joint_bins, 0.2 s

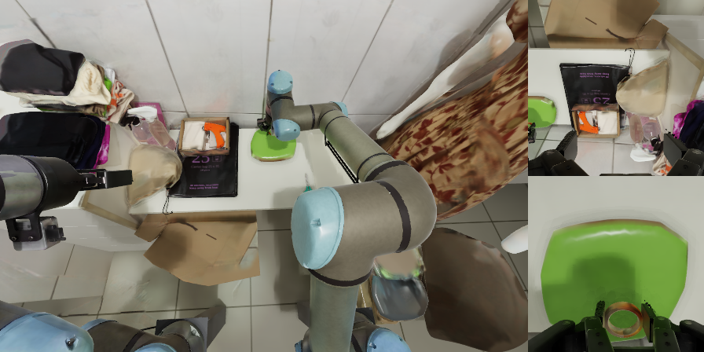R joints 96 -50 76 -126 -92 7, 750 -58 95, 17 0 -99, 0 100 0, 41. L joints 73 -126 111 -105 -83 -15, 381 327 443, 50 -1 -87, 0 100 -2, 88. Camera 175 33 850, 44 -5 -90, -5 -100 3

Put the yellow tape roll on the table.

113 113 164 107 131 113 2 128 128 128 128 128 128 255
